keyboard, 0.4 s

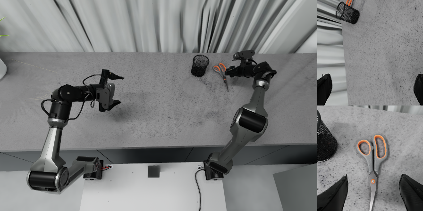R 389 767 611, -16 73 66, 98 2 21, 59. L -166 653 414, 68 58 44, -17 71 -68, 98. Camera 887, 0 89 46, 100 0 0

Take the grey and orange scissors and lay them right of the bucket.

esc
